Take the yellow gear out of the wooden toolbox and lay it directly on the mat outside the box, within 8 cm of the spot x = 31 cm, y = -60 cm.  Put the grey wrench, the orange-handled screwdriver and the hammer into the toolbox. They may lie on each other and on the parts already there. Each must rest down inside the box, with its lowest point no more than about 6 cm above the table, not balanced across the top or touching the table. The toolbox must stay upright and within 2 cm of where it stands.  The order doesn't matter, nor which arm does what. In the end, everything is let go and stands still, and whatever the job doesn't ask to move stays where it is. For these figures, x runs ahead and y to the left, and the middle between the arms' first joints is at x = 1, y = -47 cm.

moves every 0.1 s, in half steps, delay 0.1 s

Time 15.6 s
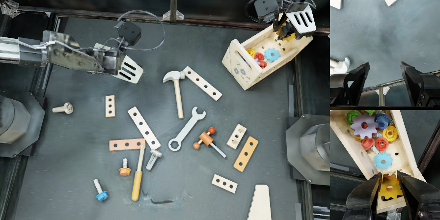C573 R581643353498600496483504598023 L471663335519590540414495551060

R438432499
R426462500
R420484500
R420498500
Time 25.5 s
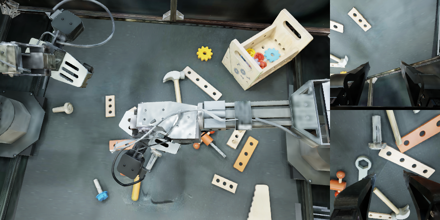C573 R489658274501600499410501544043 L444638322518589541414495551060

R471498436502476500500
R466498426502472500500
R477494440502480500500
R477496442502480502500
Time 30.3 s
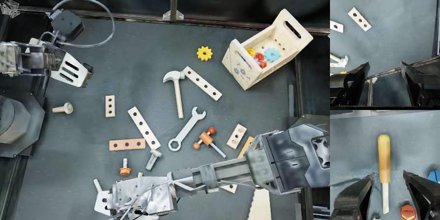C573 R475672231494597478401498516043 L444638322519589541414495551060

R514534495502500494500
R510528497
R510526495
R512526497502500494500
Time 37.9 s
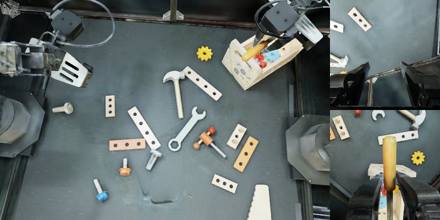C573 R558626330466592480439494579018 L444638322519589541414495551060

R538534545488510499490
R533534541488510499490
R531532542488508499490
R536534543488508499490
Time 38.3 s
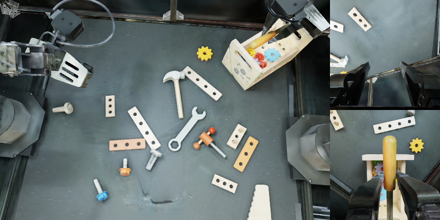C573 R564628338464591480444496583018 L444638322519589541414495551060

R533532539488508499490
R524530530490506501490
R518534521490504499490
R513538517490504499490
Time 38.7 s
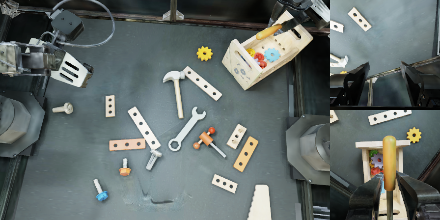C573 R569629344462591481448496585018 L444638322519589541414495551060

R511538513490502499490
R511538513490502499490
R511536511490502501490
R509536513492504501490
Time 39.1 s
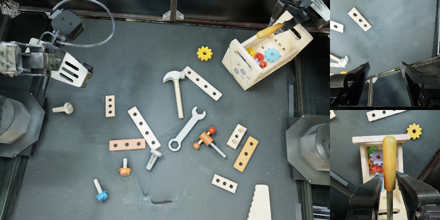C573 R570632346462590480448497586018 L444638322519589541414495551060

R511536511492504499490
R508534505490502499490
R506532502490500499490
R504528500490500499490
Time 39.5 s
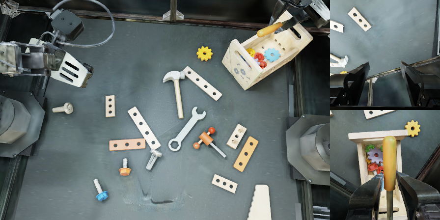C573 R571633347462590481449497586018 L444638322519589541414495551060

R504526500490500499490
R504526500490500499490
R504526500490500499490
R502518500
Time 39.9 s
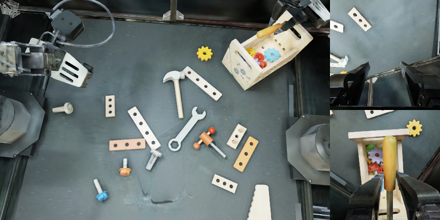C573 R572635347462590478449499586018 L444638322519589541414495551060

R502510500
R502506498
hold
hold
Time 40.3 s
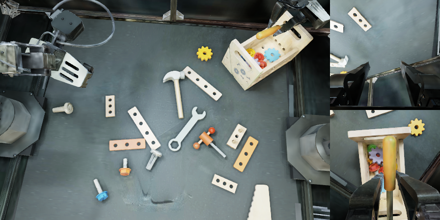C573 R572636347462590477449501586018 L444638322519589541414495551060

hold
R498512498
R498520498
R498544496
R498562496
R500576496
R500580496
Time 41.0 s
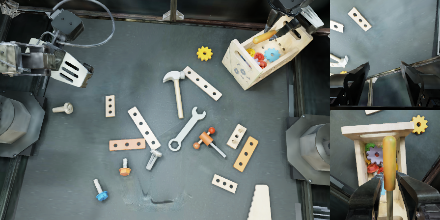C573 R572645348462590477449500586018 L444638322519589541414495551060

R500556494
R500550494
R500548494
R500548494
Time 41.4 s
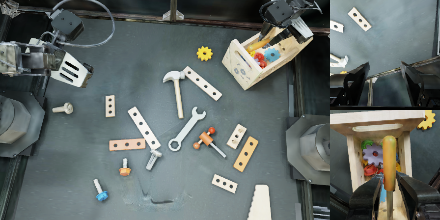C573 R572655348462590477450500586018 L444638322519589541414495551060

R500540494
R500534494
R499528492
R499524492
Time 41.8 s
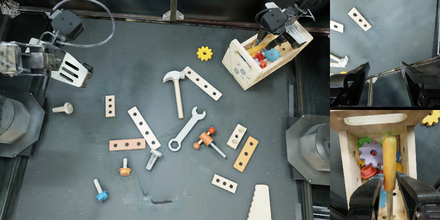C573 R572660348462590477450500586018 L444638322519589541414495551060

R499522492
R499522492
R499522492
R499520492
